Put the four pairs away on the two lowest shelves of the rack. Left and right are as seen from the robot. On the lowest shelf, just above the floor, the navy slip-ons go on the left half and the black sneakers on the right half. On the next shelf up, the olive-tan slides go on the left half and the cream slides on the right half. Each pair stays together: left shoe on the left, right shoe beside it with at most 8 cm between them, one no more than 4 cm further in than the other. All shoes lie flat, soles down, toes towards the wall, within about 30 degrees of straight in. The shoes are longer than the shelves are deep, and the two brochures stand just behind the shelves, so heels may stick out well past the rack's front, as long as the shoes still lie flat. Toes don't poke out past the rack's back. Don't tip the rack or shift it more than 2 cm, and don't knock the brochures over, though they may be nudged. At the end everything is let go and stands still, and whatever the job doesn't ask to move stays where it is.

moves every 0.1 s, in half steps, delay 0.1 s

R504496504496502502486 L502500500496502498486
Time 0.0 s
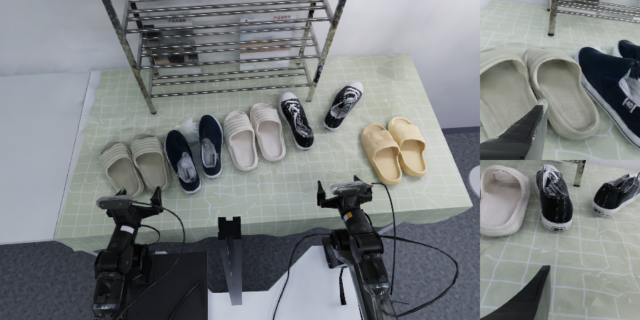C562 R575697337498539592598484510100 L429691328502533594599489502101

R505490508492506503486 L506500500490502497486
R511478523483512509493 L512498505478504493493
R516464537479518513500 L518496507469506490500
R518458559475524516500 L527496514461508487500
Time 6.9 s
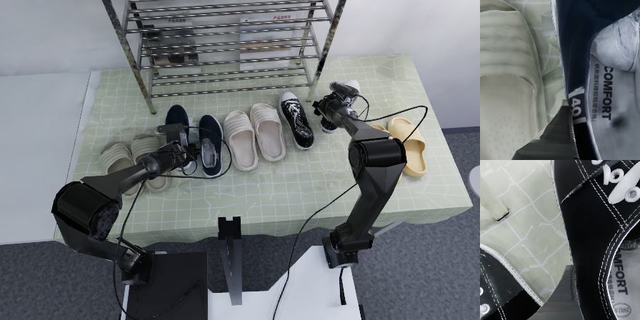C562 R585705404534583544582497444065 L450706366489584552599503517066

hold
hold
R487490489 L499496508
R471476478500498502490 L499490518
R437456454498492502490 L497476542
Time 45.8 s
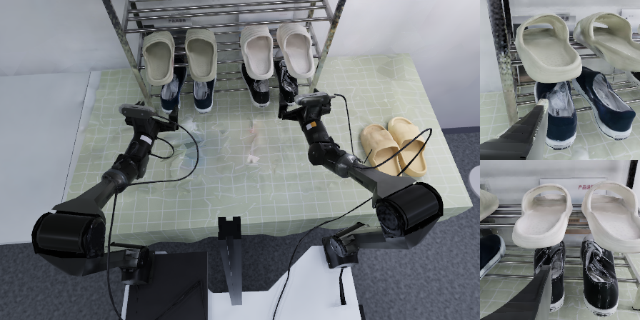C562 R544663394483513598599500517100 L441664385515512598599501485100

done
